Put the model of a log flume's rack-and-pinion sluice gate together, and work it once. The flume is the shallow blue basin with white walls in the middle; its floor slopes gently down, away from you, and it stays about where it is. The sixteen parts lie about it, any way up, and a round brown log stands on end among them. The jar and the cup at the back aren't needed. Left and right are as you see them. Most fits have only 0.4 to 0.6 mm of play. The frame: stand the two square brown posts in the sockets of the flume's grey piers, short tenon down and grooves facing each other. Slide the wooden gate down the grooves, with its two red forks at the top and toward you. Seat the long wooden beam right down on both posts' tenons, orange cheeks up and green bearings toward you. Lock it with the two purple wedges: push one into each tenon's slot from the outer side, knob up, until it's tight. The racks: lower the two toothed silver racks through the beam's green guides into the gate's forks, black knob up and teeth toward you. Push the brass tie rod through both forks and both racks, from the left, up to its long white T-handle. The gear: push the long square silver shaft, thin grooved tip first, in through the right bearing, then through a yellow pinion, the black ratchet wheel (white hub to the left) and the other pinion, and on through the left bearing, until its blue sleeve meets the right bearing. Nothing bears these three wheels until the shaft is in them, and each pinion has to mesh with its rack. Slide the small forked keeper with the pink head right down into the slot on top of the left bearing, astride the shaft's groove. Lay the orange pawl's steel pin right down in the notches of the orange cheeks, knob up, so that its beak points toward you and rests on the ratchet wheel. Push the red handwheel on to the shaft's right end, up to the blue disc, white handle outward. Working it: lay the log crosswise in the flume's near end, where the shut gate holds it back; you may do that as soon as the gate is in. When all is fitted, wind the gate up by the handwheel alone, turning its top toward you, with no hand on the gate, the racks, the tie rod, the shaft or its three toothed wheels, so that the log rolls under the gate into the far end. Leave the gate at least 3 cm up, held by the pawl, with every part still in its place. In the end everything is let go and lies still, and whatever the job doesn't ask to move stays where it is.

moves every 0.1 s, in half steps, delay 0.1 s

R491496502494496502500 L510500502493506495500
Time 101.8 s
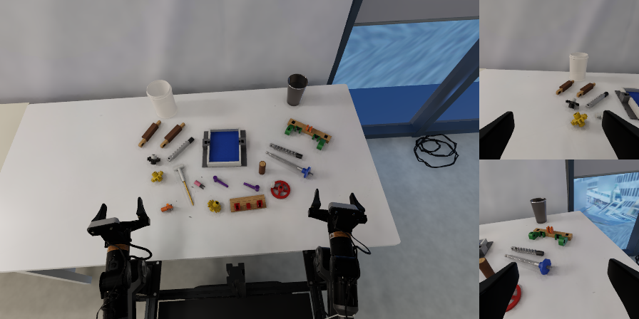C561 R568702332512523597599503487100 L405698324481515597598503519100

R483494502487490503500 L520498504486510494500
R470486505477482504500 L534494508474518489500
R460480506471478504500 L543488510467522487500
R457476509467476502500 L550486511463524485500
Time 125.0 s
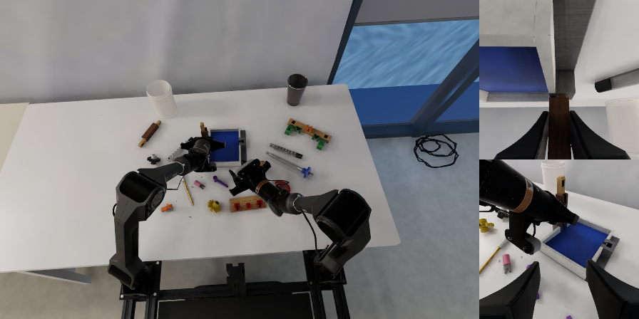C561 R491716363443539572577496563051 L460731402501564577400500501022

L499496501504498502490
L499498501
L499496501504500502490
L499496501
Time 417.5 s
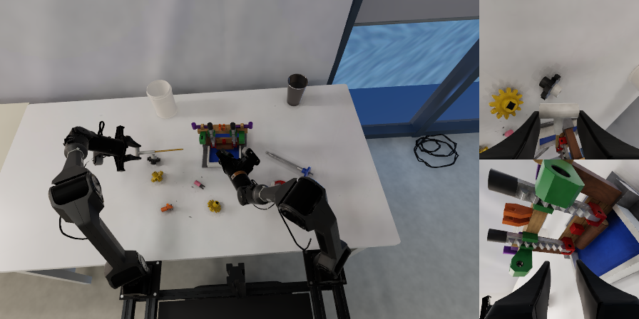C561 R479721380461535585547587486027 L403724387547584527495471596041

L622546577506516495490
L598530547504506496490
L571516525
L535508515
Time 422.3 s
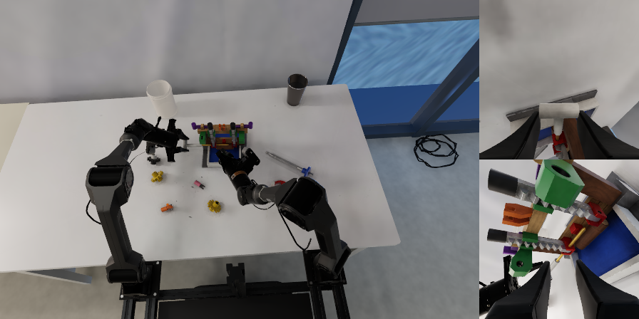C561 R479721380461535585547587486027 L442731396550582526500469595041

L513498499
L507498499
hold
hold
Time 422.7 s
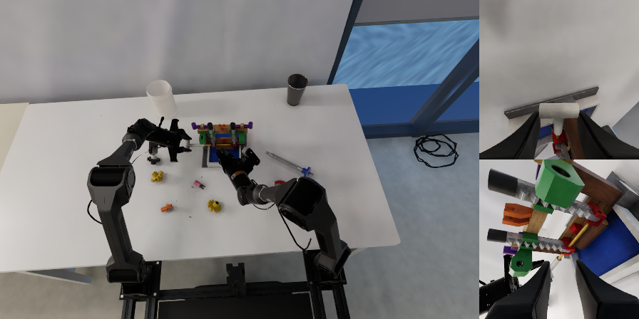C561 R479721380461535585547587486027 L444731396550582526500469595041

hold
L503498500
L506498500
L508498500
L510498499500500503490
L508496500
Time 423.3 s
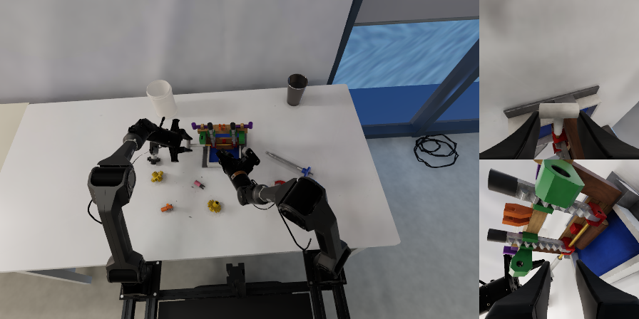C561 R479721380461535585547587486027 L445731396550582526500469595041

L510496499
L510496499
L511498501
L514498501
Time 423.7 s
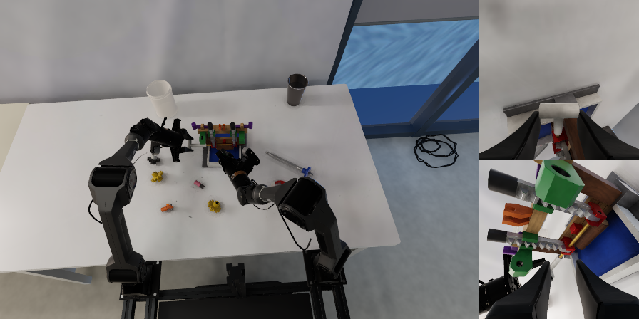C561 R479721380461535585547587486027 L446731396549583527500469595041

L517498501
L514500501
L508500500
L506498500
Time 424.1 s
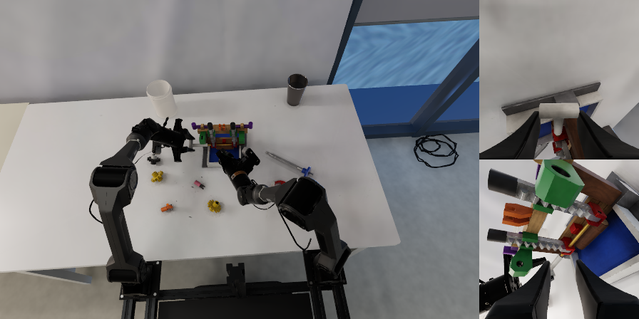C561 R479721380461535585547587486027 L447731396549583527500469595041

L504498502
L504500502
L504500502
hold
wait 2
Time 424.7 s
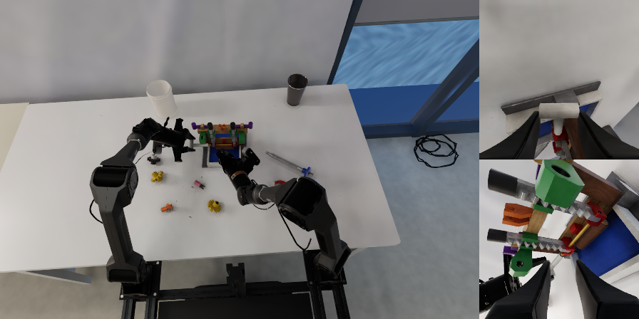C561 R479721380461535585547587486027 L448730396549583527501469595041

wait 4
L506500500
L511500498
L514500498
L517500495497500500490
L517500495
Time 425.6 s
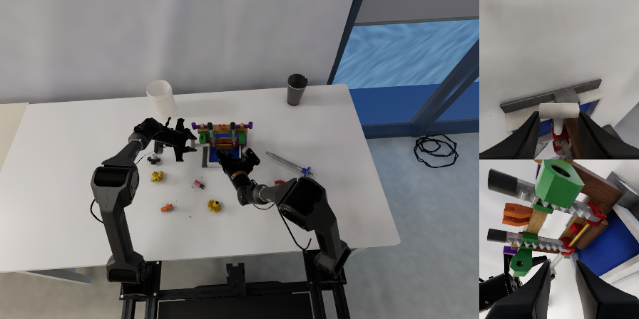C561 R479721380461535585547587486027 L449730396549583526501469595041

L519500494
L513500497
L509500495
L507500496
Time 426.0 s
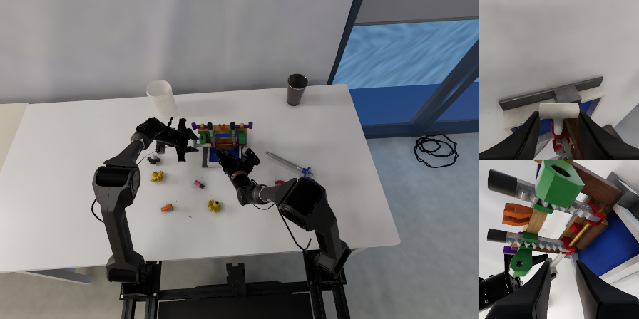C561 R479721380461535585547587486027 L451730396549583526500470595041

L507500496
L507500496
L509500495
L507500496
L507500496
L507500496
L507500496
L506500498
L506500498
L504500496
L504500496
L504500499
L503500497
L503500497
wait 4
R507492483 L501500499499500499514
R513484464 L503500500499500499510
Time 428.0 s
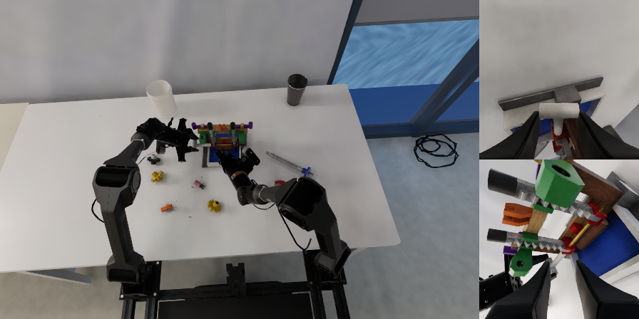C561 R479721380461535585547587486027 L451730396548583526500470595042

R528476453 L490484495500500500508
R535468453501500499500 L466470492
R554464471502498490500 L461460489
R570460486504496483500 L455454492
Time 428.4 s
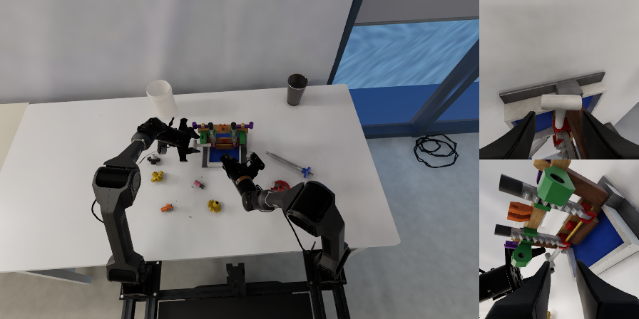C561 R485718373462536585549586486027 L452727394550582526500470596051

R568466496501494480500 L454462493
R572480503496492471500 L451454487505500509500
R572492506492488464500 L449438479509504516500
R552498504492488470500 L454450482508502515500
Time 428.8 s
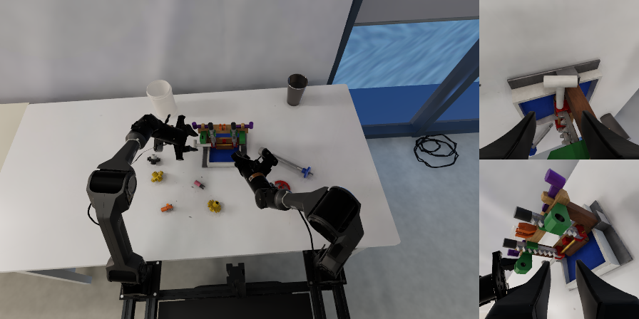C561 R496713374464540584558580486027 L452720392551582526503468595051

R540506500486484469505 L465462470511508522500
R533510495482480468505 L478474458517512528500
R531512496481472463508 L489476451524518533500
R528508499482470465506 L491476457528520534500
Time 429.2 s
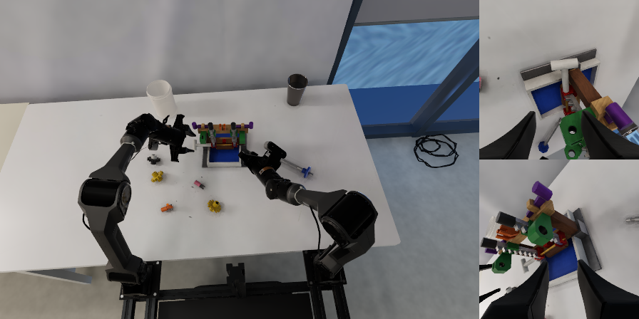C561 R504715374466553578573567486032 L452712384545585527514463592051

R531506502486468467509 L492482473532522533500
R534506505491464465507 L493488480534522532500
R541506507492464467510 L499494493535524530500
R545506505495462464507 L503498503535524530500
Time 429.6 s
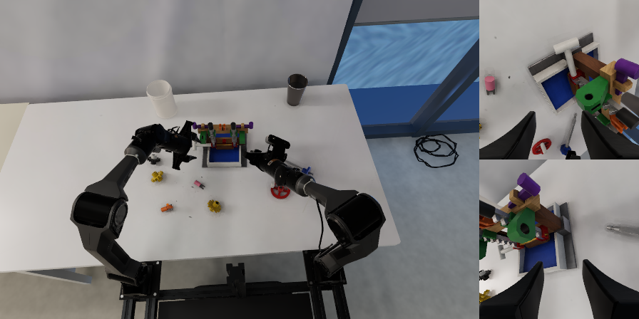C561 R511718375466567566587549496046 L457709376536586535536452580051

R551506506496460466509 L510504515535524528500
R553506506498458467506 L516508521537524526500
R556504503498460470509 L525512528537526523500
R561506502496460471507 L532512533537528523500
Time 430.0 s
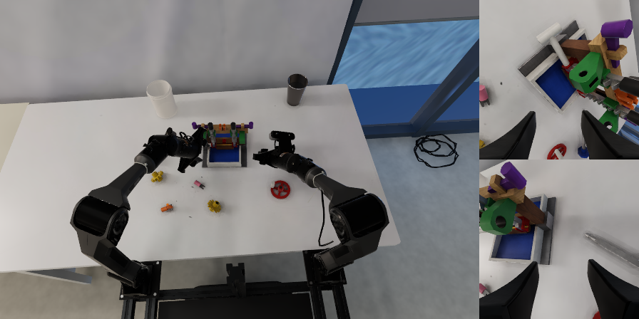C561 R520719376466574558594533513056 L464710375533584542552446566051

R565508498496460471505 L531510534533524519500
R568510496495456470500 L525516531529520517500
R573514489495454470500 L517518528523516514500
R576514486493454471500 L513516526520514514500
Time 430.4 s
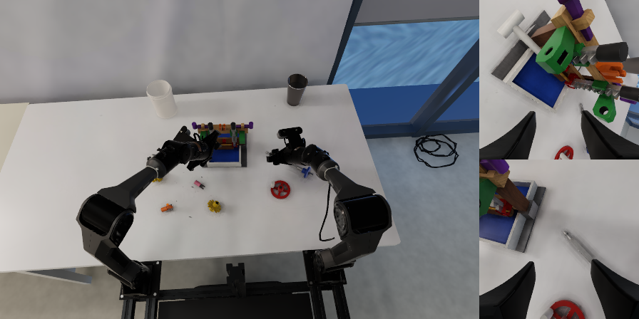C561 R531720377467580550593518532062 L473710377535579550565441548051

R578514479493454474500 L511514525519512512500
R579512475492454475500 L511514522518512511500
R580512469491452478500 L509512522516510509500
R579512465491450481500 L503512521514508509500
